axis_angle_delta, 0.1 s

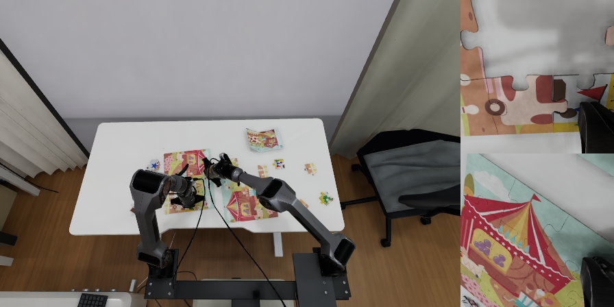R 395 163 16, 32 37 -88, -75 -47 -47, 0. L 240 234 15, -2 1 -100, 10 -99 -1, 0. Camera -142 33 1144, 50 2 -87, -1 -100 -2

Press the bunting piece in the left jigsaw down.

right position: -0.3 -0.1 -1.2; rotation: -0.80 0.60 -0.03 0.2
left position: 0.6 0.2 1.7; rotation: -0.29 -0.77 0.57 2.0
